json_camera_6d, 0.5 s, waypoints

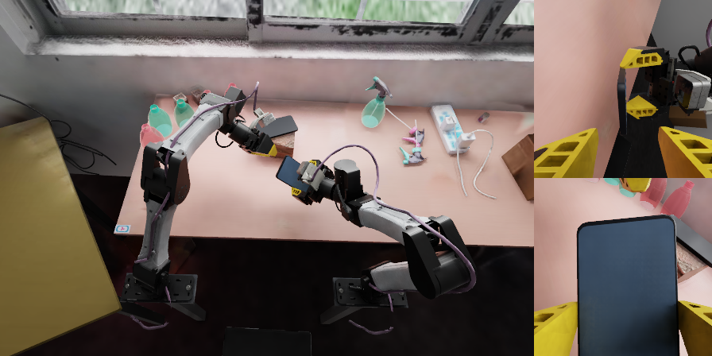R 108 1 953, -67 -28 69, 49 -86 13, 77. L 9 -77 921, 81 50 29, 31 4 -95, 50. Camera 943, 2 -51 -86
{"right": {"position": [0.108, 0.001, 0.953], "rotation": [-0.552, -0.429, -0.715, 0.494, -0.859, 0.134], "gripper": 0.077}, "left": {"position": [0.009, -0.077, 0.921], "rotation": [0.488, -0.864, 0.124, 0.315, 0.041, -0.948], "gripper": 0.050}}

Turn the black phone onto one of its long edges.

{"right": {"position": [0.107, -0.003, 0.948], "rotation": [-0.548, -0.421, -0.723, 0.495, -0.860, 0.126], "gripper": 0.036}, "left": {"position": [0.052, -0.048, 0.938], "rotation": [0.493, -0.864, 0.104, 0.300, 0.056, -0.952], "gripper": 0.050}}
